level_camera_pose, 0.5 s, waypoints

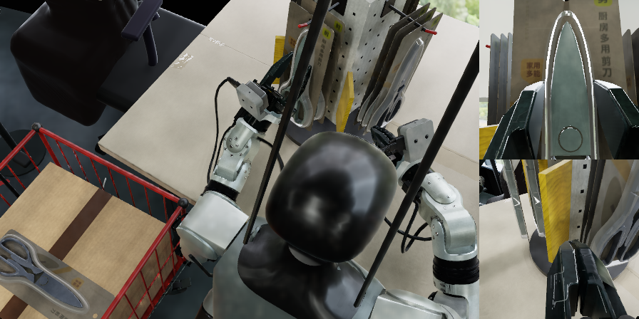R 237 700 479, -42 18 89, 91 2 42, 0. L 99 629 571, 56 -64 52, 67 0 -74, 37. Camera 870, 0 86 52, 100 0 0
R559675370458518589591502542000 L525657393556436552567500426037

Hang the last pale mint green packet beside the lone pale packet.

L528657395557436551567500426001
